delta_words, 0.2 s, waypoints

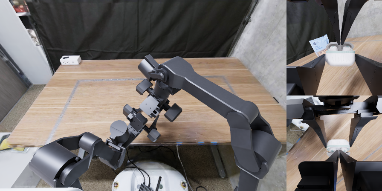R 44 453 364, -11 96 27, -71 -26 65, 2. L 29 491 365, 66 -4 75, 73 27 -62, 57. Camera 631, -1 73 69, 100 1 0

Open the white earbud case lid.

R right 10 up 2 away 10 tipright 1 close 1 L tipaway 1 cw 1 close 40
